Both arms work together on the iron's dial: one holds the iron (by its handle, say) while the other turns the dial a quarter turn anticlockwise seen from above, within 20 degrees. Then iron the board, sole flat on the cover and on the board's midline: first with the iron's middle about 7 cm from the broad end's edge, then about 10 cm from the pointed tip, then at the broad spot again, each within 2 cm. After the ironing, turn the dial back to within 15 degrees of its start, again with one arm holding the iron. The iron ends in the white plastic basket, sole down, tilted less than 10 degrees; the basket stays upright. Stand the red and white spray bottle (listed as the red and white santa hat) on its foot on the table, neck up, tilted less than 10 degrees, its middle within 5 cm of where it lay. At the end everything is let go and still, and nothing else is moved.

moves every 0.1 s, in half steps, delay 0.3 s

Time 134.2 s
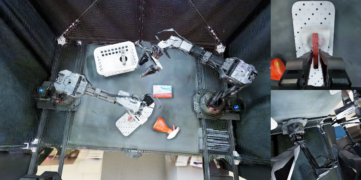C572 R505696337428553455532468411059 L494742286496600497437500577009

L470476470497498494492
L479476475497498494492
L492482488498498493492
L501490496497500494492
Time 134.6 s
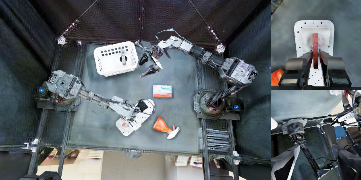C572 R505696337428553455532468411059 L486742279496600497437500577009

L507492501497498494492
L507494501497498494492
L507498501497498494492
L507504501
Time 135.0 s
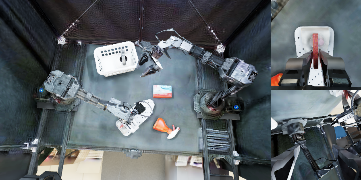C572 R505696337428553455532468411059 L485743278497600497437500577009

L508508500
L508508500
L507506498
L508506500
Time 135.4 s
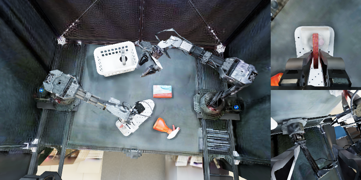C572 R505696337428553455532468411059 L485743278498600497437501577009

L507506498
L508506500
L507506498
L508506500
L507506498
L508506500
L508506500
L507506501
L507506498
L507506498
L508506500
L508506500
L508484500497492497492
L507462501494486497492
L506448505490470496492
L510434512487460493492
L511428524484456491492
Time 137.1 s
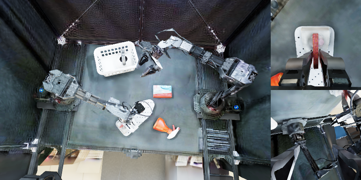C572 R505696337428553455532468411059 L484743278498600496435502576009

L510434531484456491492
L504442537486454492492
L503448541486454492492
L500450541486454492492
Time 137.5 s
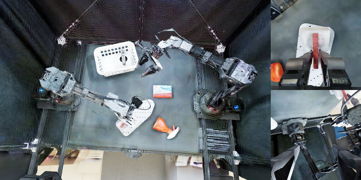C572 R505696337428553455532468411059 L485736280500599489419507558009

L503452544484454494492
L503454544486456492492
L502456542484456491492
L502456542484456491492
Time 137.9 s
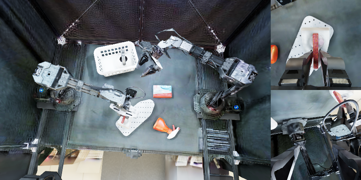C572 R505696337428553455532468411059 L485730287506598483406511533009

L500458544486454492492
L502460545486454492492
L500460544486454492492
L500462547486456492492
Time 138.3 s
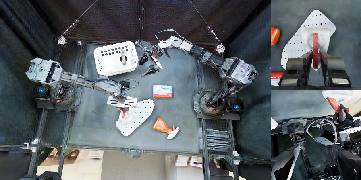C572 R505696337428553455532468411059 L485726294513597478401515507009

L500462547484456494492
L500460544484456494492
L499462545486454495492
L500464547487454493492
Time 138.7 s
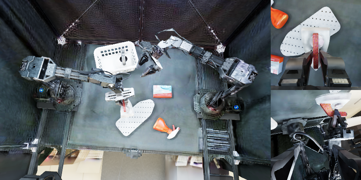C572 R505696337428553455532468411059 L484721301521595475403517480009

L499466545486454492492
L499466545486456492492
L500466547486456495492
L500466547486456495492
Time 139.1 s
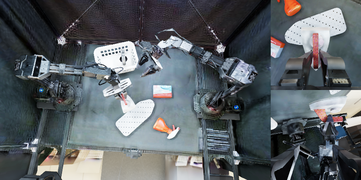C572 R505696337428553455532468411059 L484717309530592475413516453009

L499466545487456493492
L500464544486454492492
L499466545487454493492
L500468547486454495492
